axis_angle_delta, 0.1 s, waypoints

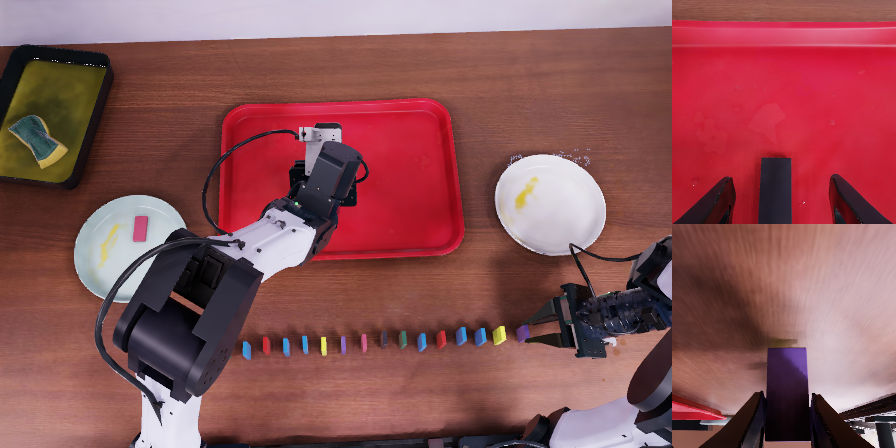R 178 -274 44, -2 64 -77, -100 -4 -1, 19. L 464 25 51, 75 -9 -65, -5 -100 7, 46. Camera 27 28 902, 36 -1 -93, -4 -100 0

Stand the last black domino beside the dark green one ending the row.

right position: 0.1 0.2 0.0; rotation: 0.44 -0.85 -0.29 2.0; gripper: 1.3
left position: -0.5 0.0 -1.1; rotation: 0.98 -0.03 -0.22 2.2
